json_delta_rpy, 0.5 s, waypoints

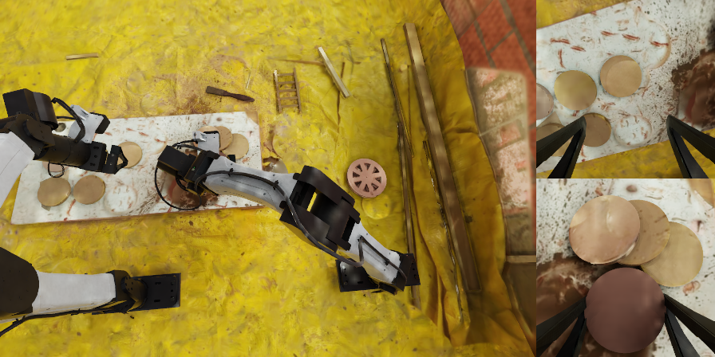R 329 107 21, 52 -1 -86, 1 -100 2, 84. L 335 376 101, 24 -7 -97, -25 -97 1, 97. Camera 59 -8 719, 30 -5 -95, -8 -100 2

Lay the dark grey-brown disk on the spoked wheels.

{"right": {"position": {"x": 0.4, "y": 0.2, "z": 29.4}, "rotation": {"roll": 0.1, "pitch": -0.1, "yaw": 0.0}, "grip": 0.75}, "left": {"position": {"x": -0.9, "y": 0.1, "z": -0.1}, "rotation": {"roll": -0.2, "pitch": -0.2, "yaw": 0.1}, "grip": 1.00}}
